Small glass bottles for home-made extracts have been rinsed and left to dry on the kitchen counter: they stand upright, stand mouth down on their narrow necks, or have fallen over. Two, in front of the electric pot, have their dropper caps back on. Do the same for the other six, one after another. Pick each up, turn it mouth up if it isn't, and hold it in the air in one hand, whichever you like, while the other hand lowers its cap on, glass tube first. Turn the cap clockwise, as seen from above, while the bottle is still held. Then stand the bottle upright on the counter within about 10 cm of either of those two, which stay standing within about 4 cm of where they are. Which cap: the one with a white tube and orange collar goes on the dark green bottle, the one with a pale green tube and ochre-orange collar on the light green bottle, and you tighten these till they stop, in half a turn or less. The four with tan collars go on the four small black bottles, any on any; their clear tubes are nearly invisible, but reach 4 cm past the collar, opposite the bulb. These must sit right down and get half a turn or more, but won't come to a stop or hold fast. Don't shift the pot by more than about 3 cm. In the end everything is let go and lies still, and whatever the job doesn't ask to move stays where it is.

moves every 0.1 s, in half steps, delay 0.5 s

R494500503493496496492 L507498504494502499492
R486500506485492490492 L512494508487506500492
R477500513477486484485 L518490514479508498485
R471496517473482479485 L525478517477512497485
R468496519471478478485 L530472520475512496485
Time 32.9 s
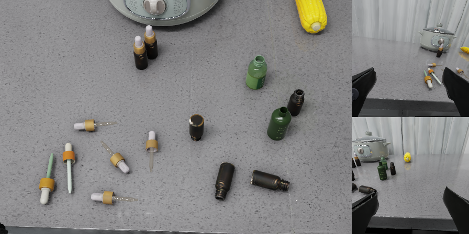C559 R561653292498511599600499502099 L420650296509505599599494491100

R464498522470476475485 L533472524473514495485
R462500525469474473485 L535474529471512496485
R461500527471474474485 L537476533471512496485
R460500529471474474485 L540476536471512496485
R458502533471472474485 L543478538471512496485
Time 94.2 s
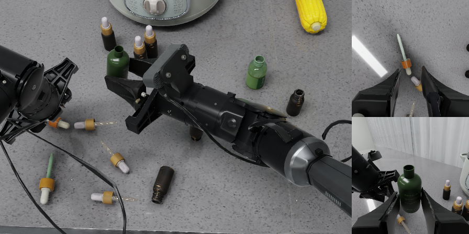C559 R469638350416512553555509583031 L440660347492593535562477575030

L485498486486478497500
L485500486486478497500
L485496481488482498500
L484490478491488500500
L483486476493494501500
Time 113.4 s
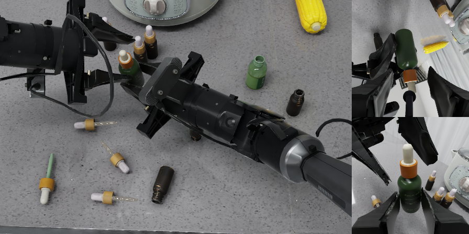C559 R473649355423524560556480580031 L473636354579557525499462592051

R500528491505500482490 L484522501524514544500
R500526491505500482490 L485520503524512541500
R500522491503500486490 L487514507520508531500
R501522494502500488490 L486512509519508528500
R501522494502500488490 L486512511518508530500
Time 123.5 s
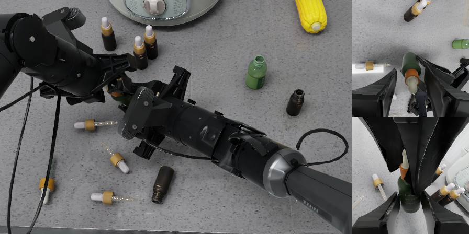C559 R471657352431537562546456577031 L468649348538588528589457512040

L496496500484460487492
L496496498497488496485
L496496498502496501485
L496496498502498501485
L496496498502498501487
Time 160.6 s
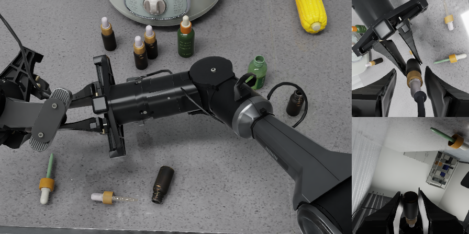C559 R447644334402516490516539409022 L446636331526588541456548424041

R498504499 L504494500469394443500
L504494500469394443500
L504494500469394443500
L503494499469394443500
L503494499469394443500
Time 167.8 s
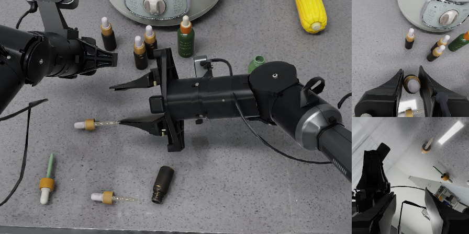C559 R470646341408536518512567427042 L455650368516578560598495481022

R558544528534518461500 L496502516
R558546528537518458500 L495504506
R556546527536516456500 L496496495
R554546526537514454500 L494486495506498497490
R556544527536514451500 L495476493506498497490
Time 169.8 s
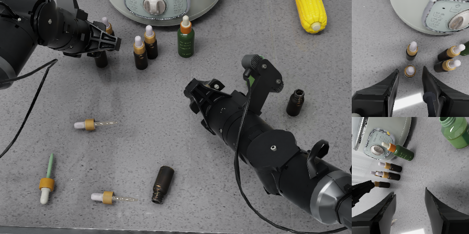C559 R501657352468552579566573479042 L455654378518582554596498471033

R547514527522512448500 L479514428502488505500
R547512527523512447500 L478518425503488504500
R549508527523512447500 L478520425504488502500
R546504528523512447500 L480522429502490501500
R546500528523512447500 L481524427502490501500
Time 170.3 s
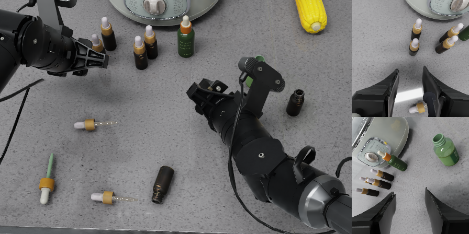C559 R506658354481550585577561481042 L451652365512585551597500477033

R545496530523514447500 L480528425502490501500
R543490531522514448500 L480530429502492501500
R543486531523514447500 L480532429502492501500
R542486528523514447500 L480534429501492503500
R541484526522512448500 L481534432501492503500
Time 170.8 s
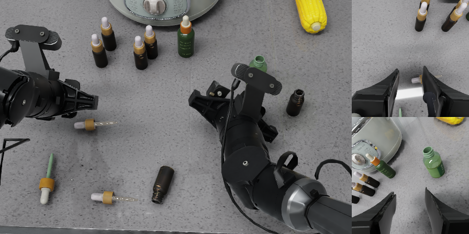C559 R511662356497547588587544479042 L446655348507584553599501485033

R534482522520510456500 L485528454498494504500
R530478520521508459500 L487526464499494502500
R527476521520508461500 L488526467
R527474518520506461500 L488530467498496504500
R523474516521506464500 L490528472495496504500
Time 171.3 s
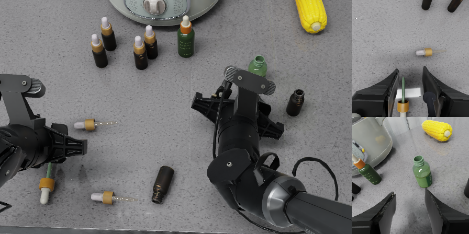C559 R516664358513543589593526474042 L443659332505583556600500491033

R521474515520504465500 L491526478495498504500
R520472517519504467500 L491524482495498504500
R519470516519504467500 L490526484497498505500
R519470516521504468500 L490526484496498507500
R519470516520504470500 L490526484495500506500
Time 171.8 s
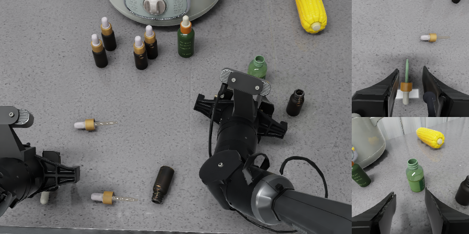C559 R519665359522540589594515470042 L441661324505581558600497496033

R519470516520502470500 L491524486495500506500
R515468514519502472500 L493522492495500506500
R515468514518502473500 L496522495494500508500
R513468514520500474500 L496522498494500508500
R513468514520500474500 L496522498494500508500
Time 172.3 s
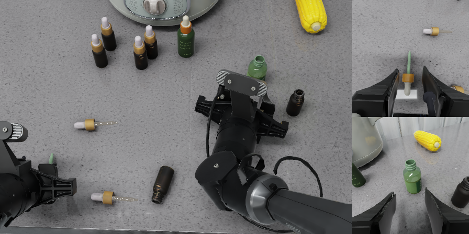C559 R521666359526538589594509468042 L440662320505581559600496498033

R511468514518500478500 L494522499494500508500
R508470511516498481500 L494520499494500508500
R504474509514498487500 L495516497495500506500
R502478505509498491500 L496510498
R501490503505500496500 L496506498
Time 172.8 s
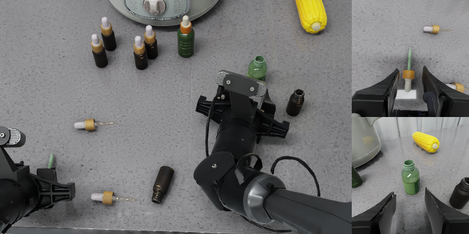C559 R521666360529536589594506467042 L439662319505580559600495498033

L496504498
L496502498
hold
hold
hold
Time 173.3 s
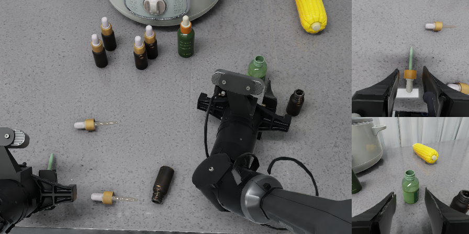C559 R522662361531527591595500468042 L439665319503582558600498497033

hold
R503510511 L501512503
R506520519 L502522505
R505522521 L503522508
R509518522 L503518511
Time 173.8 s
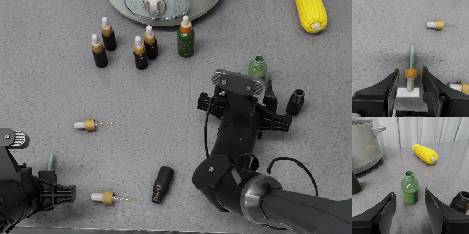C559 R522662361531527591595500468042 L439665319503582557600498498033

R509514522 L504512509
R509510522 L504512509
R508508520 L504510509
R509506518 L505510507
R510504519 L503510506
R510504519 L503510506
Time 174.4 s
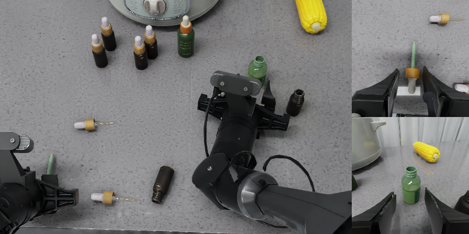C559 R523666364531526591595498468042 L439669319502583556600500498033

R508500515 L503504506
R506498510 L503500504
R503496506 L503498504
R504496505 L503498504
R504496505 L503496504
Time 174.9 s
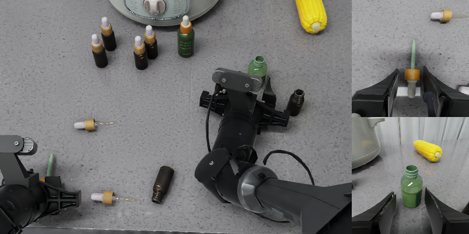C559 R524668367531526591595498469042 L439672320502583556600500498033

R504496505 L503496504
R504496505 L501498503
R504496502
hold
hold
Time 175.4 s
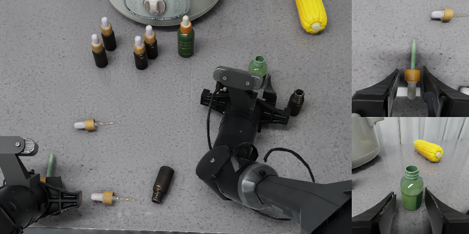C559 R524669368531527591595498469042 L439673320502583556600499498033

hold
R500498500502500501492 L500498500500502500492
R500498500502500501492 L500498500500502500492
R500498500502500501485 L500498500500502500485
R500498500501500498485 L501500498500500500485
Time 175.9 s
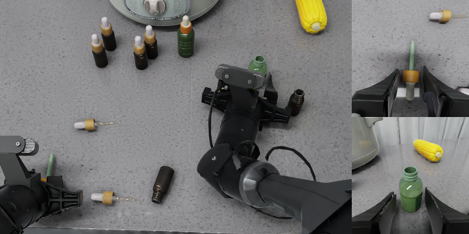C559 R524669368531527591595499468042 L439673320503582557600498498033

R500498500501500498485 L503500499500500500487
R500498500501500498492 L501500498499500497492
R500498500501500498492 L500500500500500500492
R501484498501498498492 L501474503501498498492
R501472498 L501450503499496497490
R497464496 L507442508494486490490
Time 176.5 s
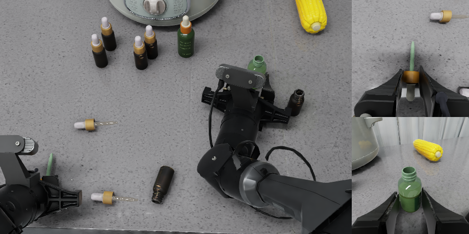C559 R524669368531527591595500468032 L439673320503582557600499497022

R494464495501496498490 L514448512489478483490
R482472486500490500490 L519462515484470478490
R472478481502484501490 L523472516482468475490
R462486474500478500490 L526480516481466472490
R454490472502474501490 L528482515479464471490
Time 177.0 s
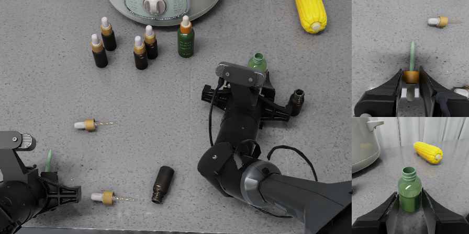C559 R524666369530526592595500469032 L440669321503582557600497498022

R450494470502472501490 L532482516479464471490
R449498467502472501490 L532480516479464471490
R449500467502472501490 L532478516480464469490
R449500467502474501490 L533476515478464468490
R449500467504474502490 L533476515478464468490
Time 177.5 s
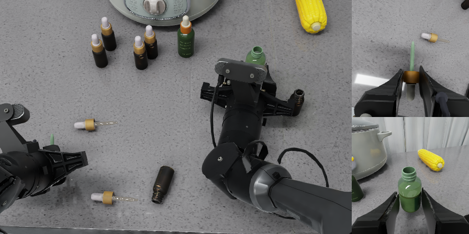C559 R522660366524524594597500476032 L444661324506586550597482519022

R452500466502474501490 L534476513478464468490
R452500466502474501490 L534476513478464468490
R452500466502474501490 L534474513478466468490
R452500466503474504490 L535472511478466468490
R450502465503474504490 L537472512476466468490
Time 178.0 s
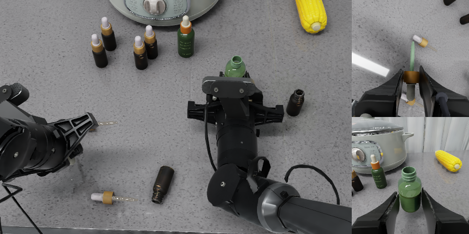C559 R513659360505522597600500494032 L451657329513591540584469545022

R450502465503476504490 L537472510477466466490
R450502465503476504490 L536472509477466466490
R451500464503476504490 L537470508477466466490
R451500464503476504490 L537468508475466465490
R449500463503478504490 L539466507476466463490
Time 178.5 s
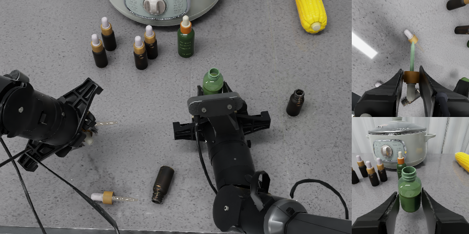C559 R503658354487520597599500514032 L457653333521592532563462567022

R449500463502478505490 L539464507476468463490
R449500463502478505490 L539462507475468462490
R449498463502478505490 L541462508475470460490
R449498463502478505490 L542458506474470459490
R452498462501480507490 L543458504475472460490
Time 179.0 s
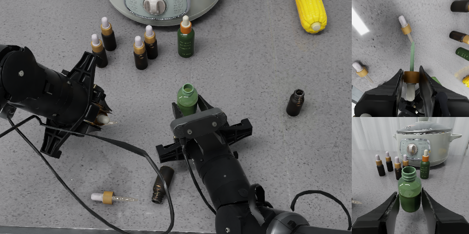C559 R493658347468518593595500533032 L463649338533591526537462585022

R467500472501488507490 L535462498483480468490
R485500486499496506490 L535460498484482469490
L536458500484484469490
R505498503500504504490 L536456500483484468490
R507500504500506504490 L530462495488490476490
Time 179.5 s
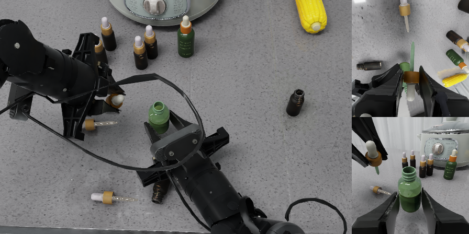C559 R482658340451517585587501550032 L469646343545586523509470595022

R507500504500506504490 L527462491490492477490
R506498505500506504490 L525462490490492477490
R506498505500506504490 L527458491488492476490
R504500505 L528458494488490476490
L529456492490492477490
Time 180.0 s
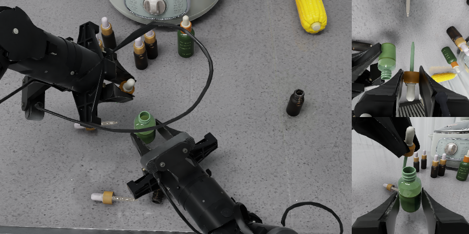C559 R478658336445516582583501555032 L473644346554581522493479597022

L525458490490492477490
L522460489492496480490
L519462485495498484490
L517464484497500485490
L515464483498502486490
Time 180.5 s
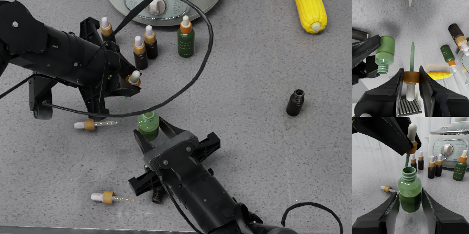C559 R479658337447515584585503553032 L475642348558578521485485598022

L515466483498502486490
L515466483497502487490
L513470484498502490490
L509476487499502493490
L505484491
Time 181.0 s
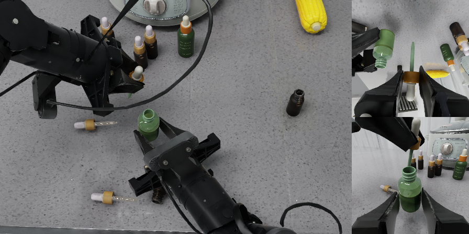C559 R479658337448515584585503553032 L476641348560577521481488597022

L502492496
hold
hold
hold
L506492483499504493490
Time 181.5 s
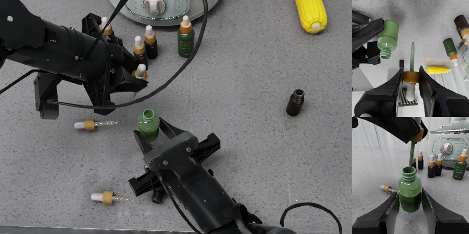C559 R479658337448515584585503553032 L478638347564574520481490598022

L511484470499506488490
L515482463501508485490
L510490472501508489490
L509496478502506492490
L507498481502504492490
L507498481499504493490
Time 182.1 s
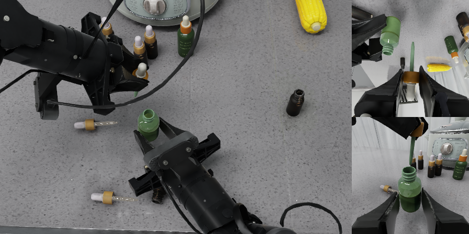C559 R479658337448515584585503553032 L479636345566572520481491598022

L507498486500504491490
L506498488502504492490
L506500488501504494490
L506500488501502494490
L506502492
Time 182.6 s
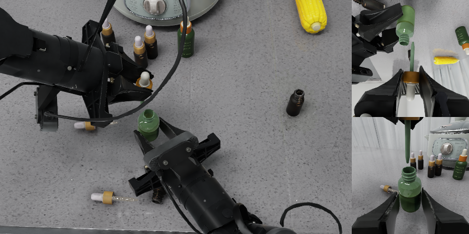C559 R479658337448515584585503553032 L481633339572567517485492598022

L505504498
L504508502
L503508504
L503508504
L503508504
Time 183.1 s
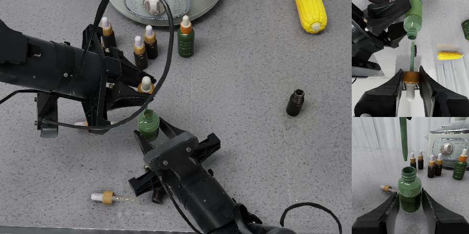C559 R479658337448515584585503553032 L482631336576563516487491599022

L503508504
L501508503
L501506503
L502506501
L502504501
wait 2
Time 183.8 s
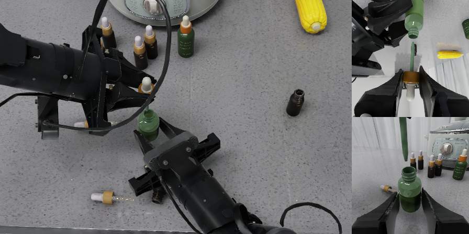C559 R479658337448515584585503553032 L482631336576562516486491599022

hold
hold
hold
hold
L500502500
L502504501
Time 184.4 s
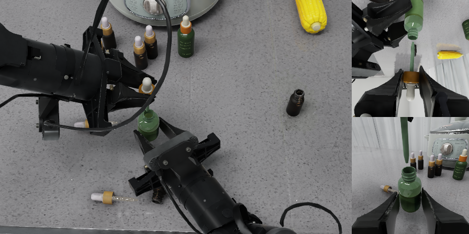C559 R479658337448515584585503553032 L482631336576562516486492599022

L502508501
L502514501
L500516500
L500516500
L500516500
L499516502
L499516502
L499516502
L497516501
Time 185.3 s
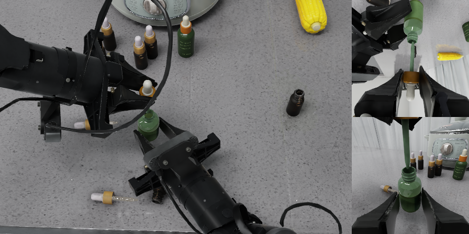C559 R479658337448515584585503553032 L482633336576563516486492599022

L497516501
L497516501
L497516501
L497516501
L497518501
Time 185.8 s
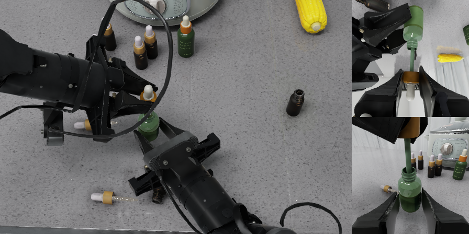C559 R479658337448515584585503553032 L482637337576562516486492599022

L497516501
L496516500
L496516500
L496516498
L496516500
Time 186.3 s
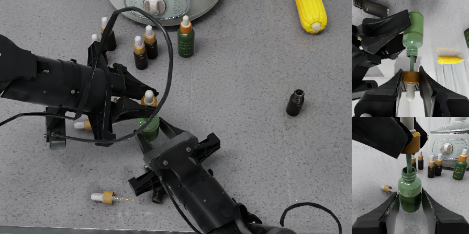C559 R479658337448515584585503553032 L482640337576562516486491599022

L496516500
L496516500
L496516498
L496518498
L496516498
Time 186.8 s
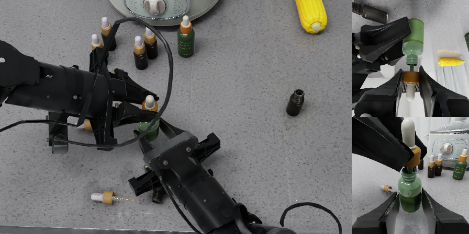C559 R479658337448515584585503553032 L482643337576562516486491599022

L496512498
R501496498 L496510498
R501496498 L497510496
R500496500 L497510496
R500496500 L497510496
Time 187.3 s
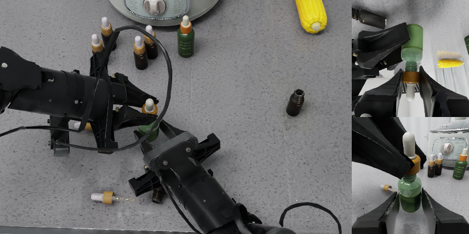C559 R479659337448516584585503553032 L482646337577562517486491599022

R500496500 L496508498
R499496497 L496508498
R499496497
L498494499
L498494499
L498496499
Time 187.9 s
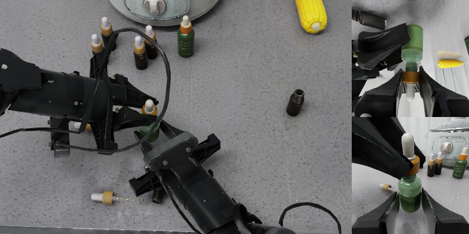C559 R479659337448516584585503552032 L481646337577562517486491599022

L500496500
L500496500
L498496499
hold
hold
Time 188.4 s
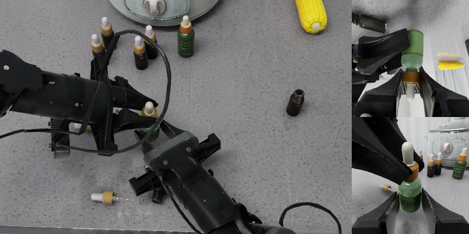C559 R479658337448515584585503552032 L481648337577562516486491599022

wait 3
L500500500498500499515
L500500500498500499515
L500500500500500500510
R503506504
R503506504
R503506504
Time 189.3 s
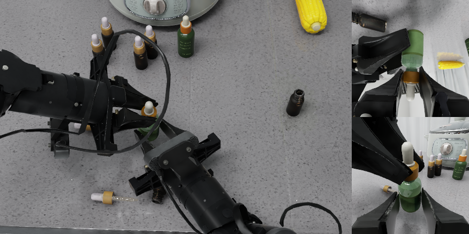C559 R479658337448515584585503552032 L481647337577562516486491599024

R498504508503500490490 L495498502503502508508
R493504514508502484490 L486494506505504516508
R487502520512504477490 L477490510509504527500
R483502525514504473490 L472490510512506533500
R482502527513506471490 L470494509514506539500
R478504525513506471490 L470496509515506541500
R478504525512506472490 L469498511517506540500
